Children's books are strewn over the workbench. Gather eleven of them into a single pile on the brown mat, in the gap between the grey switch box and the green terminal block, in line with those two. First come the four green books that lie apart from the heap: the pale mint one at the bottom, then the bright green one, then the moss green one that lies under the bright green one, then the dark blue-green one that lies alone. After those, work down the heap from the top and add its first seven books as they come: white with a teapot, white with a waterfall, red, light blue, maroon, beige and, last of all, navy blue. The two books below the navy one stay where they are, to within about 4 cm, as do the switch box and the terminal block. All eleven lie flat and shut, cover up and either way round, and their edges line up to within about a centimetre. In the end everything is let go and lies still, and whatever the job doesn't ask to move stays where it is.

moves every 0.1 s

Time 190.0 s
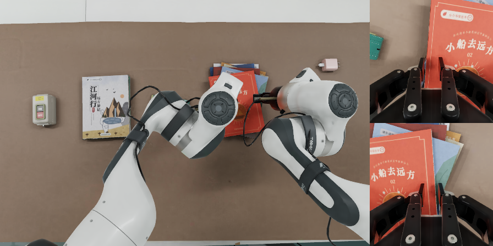C584 R566702297482595524598517508026e598586179 L527702291511597521596483524026e445610186

R500502502
R500501502
R499500502
R499500502
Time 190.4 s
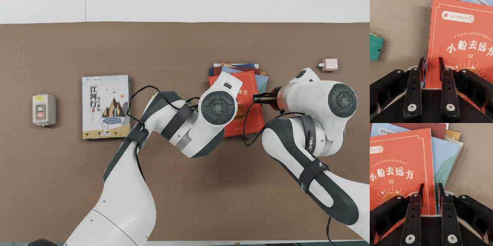C584 R566702297482595524598517507026e598586180 L526702291511597522596484524026e446610186

R499499503
R499499503
R499499503
R499500502
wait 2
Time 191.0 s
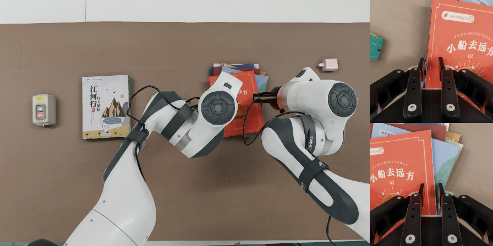C584 R566702297482595524598517507026e598586180 L526702291511597522596484524026e446611186

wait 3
R500501500 L501501499
R500503499 L501503499
R500504499500499500500 L501504499
R500506499 L501506498
R500506499 L501507499
R500506499 L501507499
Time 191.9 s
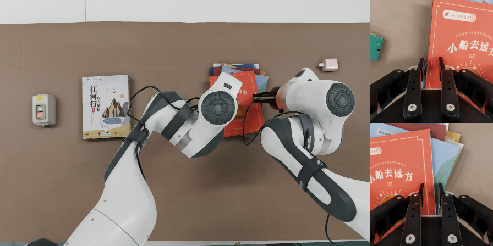C584 R566704297482595524598517507026e598587181 L526703291511597521596484524026e446611187

R500506499 L502507499
R500506498 L502507500
R499505498 L502506500
R499505498 L502506500
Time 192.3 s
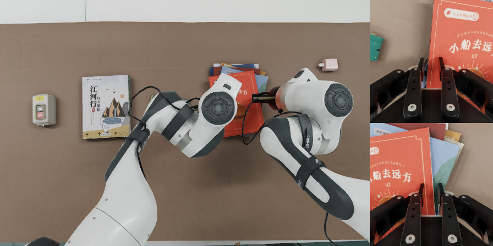C584 R566705298482595525598516507026e598587182 L526704290511597521596484524026e446611187

R499507498 L502507500
R499508498 L502509500
R497509497 L504509500500499498500
R495510496 L506510501
R493510496500498501500 L508510501
R492511495 L510511501
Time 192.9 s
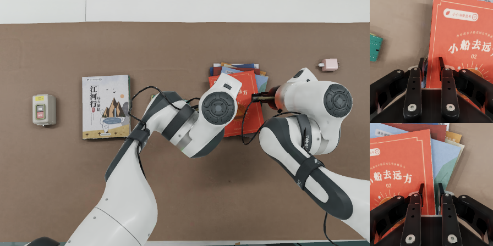C584 R565705298482595525598516507026e598588182 L526704291511597521596484524026e446612187

R490512494 L512511501501500497500
R489513493 L513512501
R488513492499498502500 L513511501
R488513492498498502500 L513511501
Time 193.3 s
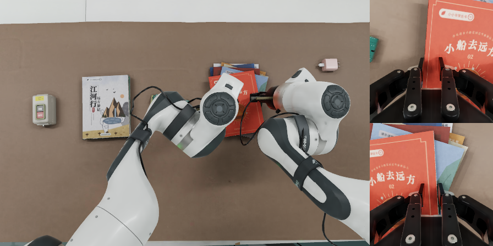C584 R564705298482595526598517508026e598588182 L528705291512597522596483524026e446612187

R487513491498499502500 L514511501
R487513491498499502500 L516511501
R485513490498499503500 L518511501
R483513490498499503500 L520511502500500497500
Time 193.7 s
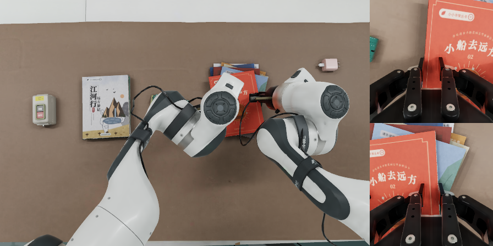C584 R563705298482595526598517508026e598588182 L528705291511597521596484524026e447613187

R483513490498499503500 L520511501501500497500
R483513490498499503500 L520511501501500496500
R483513490498499503500 L520511501501500496500
R483513490498499503500 L520511501501500496500
R483513490498499503500 L520511501501500496500
R483513490498499503500 L520511501501500496500
R483513490498499503500 L520511501501500496500
R483513490498499503500 L520511501501500496500
R480510489497498504500 L523507500502500494500
R477508488497497505500 L526504500502501492500
R473503487497497507500 L529498499503501489500
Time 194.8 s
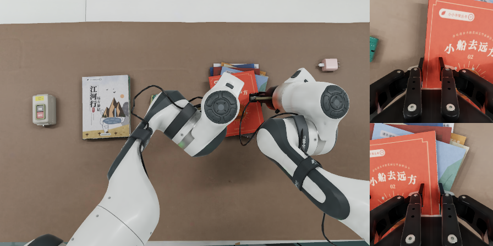C584 R563705298482595526598517508026e598588182 L528705291511597521596484524026e447613188

R470497485496496510500 L531491498504502486500
R466490484496494512500 L534483496505503483500
R462483482495493514500 L536475493506503480500
R460476481495493514500 L534468490505504480500
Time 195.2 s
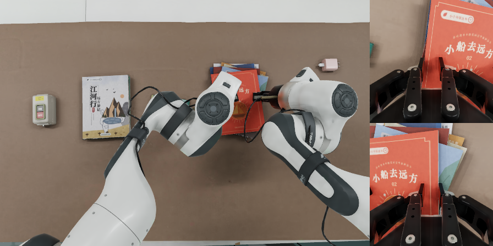C584 R565704299476594526597523509026e599588182 L529704293518595524594477523026e445611188

R458470480495493514500 L532463487504504480500
R457466480496493514500 L530461486504504481500
R456465478496493514500 L529462485504504483500
R456469478496493512500 L529468485503504485500
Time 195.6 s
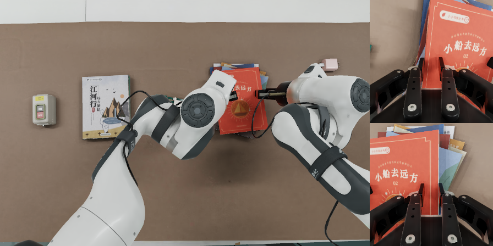C584 R565699300469592524595529510026e601587181 L529698294527593527592467521026e441607187

R457474478496493511500 L530473485503504486500
R457480478497494510500 L530479486502503488500
R457484479497494509500 L530483487502503489500
R457486479497494508500 L530485487502503490500
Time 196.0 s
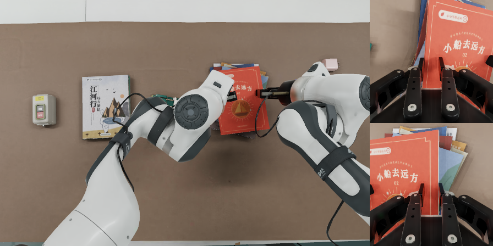C584 R565697299467591524594531511026e602586180 L529695293530592527591465520026e439605186

R458486478497494508500 L530485488502503490500
R458486479497495508500 L530485488502503491500
R458486478496495508500 L530485488502503491500
R458486478496495508500 L530485488502502491500
R458486478496495508500 L530485488502502491500
R455486479497495508500 L527485488502503491500
R451486479497495508500 L524484488502503491500
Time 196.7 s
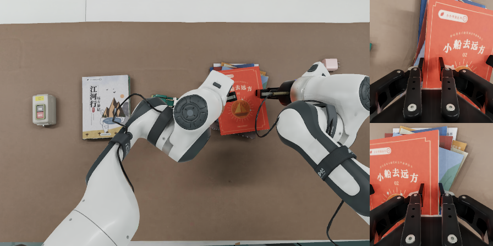C584 R565697299467591524594532512026e602586180 L529695293530592527591464520026e439605186

R443486479497495507500 L515485489502503491500
R435486479497496507500 L508484489502503491500
R424486479498496507500 L497484490502503491500
R430487480498497507500 L503484489502503491500
